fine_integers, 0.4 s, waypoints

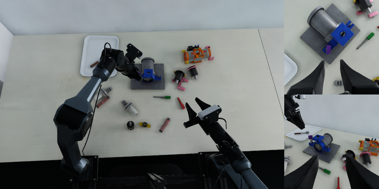R 234 -184 209, 88 41 -23, 42 -91 -2, 43. L 406 58 166, 22 -35 -91, -72 -69 9, 29. Camera -5 42 993, 34 -2 -94, -3 -100 1
23380,-18417,20922,-22141,-4722,-17498,4320,40624,5801,16638,26371,-10926,5053,2946

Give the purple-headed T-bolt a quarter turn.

23385,-18409,20948,-22137,-4709,-17502,4178,41587,5555,14739,26204,-13244,5156,2948
